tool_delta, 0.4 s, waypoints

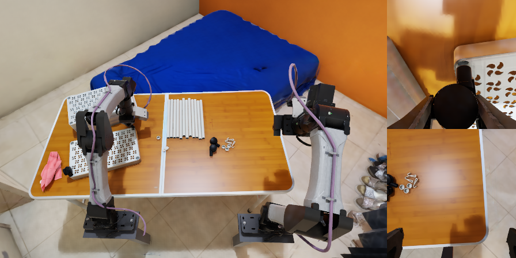R 326 634 404, 1 88 47, 100 1 -4, 90. L -330 862 590, -15 99 0, 12 1 -99, 36. Camera 947, -1 85 53, 100 1 0

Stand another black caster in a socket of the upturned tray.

R500500500500500500500 L495502506500502501464
